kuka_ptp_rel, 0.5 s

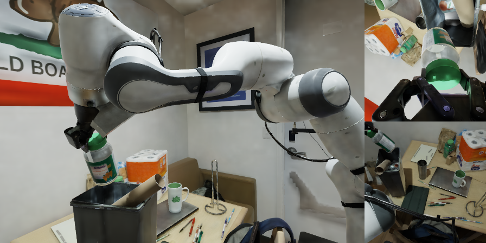R joints 38 33 15 -58 -51 98 38, 634 447 525, 61 -29 -73, -10 89 -44, 61. Camera 121 691 602, 61 -79 -5, -79 -61 -3

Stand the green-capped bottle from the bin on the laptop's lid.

PTP_REL {A1 -11.70, A2 -7.35, A3 0.03, A4 -8.62, A5 6.99, A6 6.91, A7 -3.51}
GRIP(20.6)
